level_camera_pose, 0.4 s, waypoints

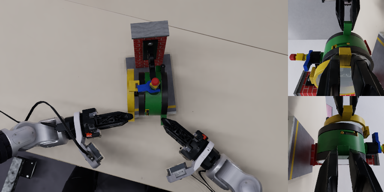R 47 753 98, -77 -2 64, 2 -100 -2, 14. L -35 742 108, 98 1 19, -1 100 2, 14. Camera 848, 0 98 20, 100 0 0
R512688275423498564502400498014 L491685277598501519499600502014

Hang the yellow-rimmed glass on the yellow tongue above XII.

R512688275423497564502400498000 L492685276598500518500600501000
